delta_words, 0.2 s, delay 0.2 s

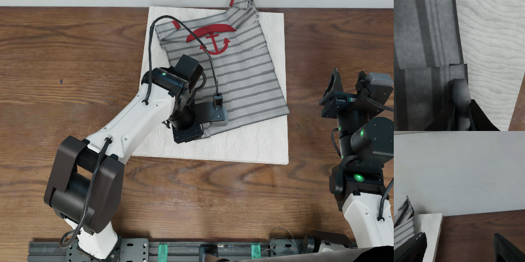R 326 621 339, 7 5 100, 99 8 -8, 55. L 5 797 265, 33 94 -11, 17 -17 -97, 12. Camera 904, 1 95 33, 100 -1 0

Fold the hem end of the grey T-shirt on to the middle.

R right 0 tipaway 0 open 1 L right 3 up 28 away 12 tipaway 3 tipright 1 close 12
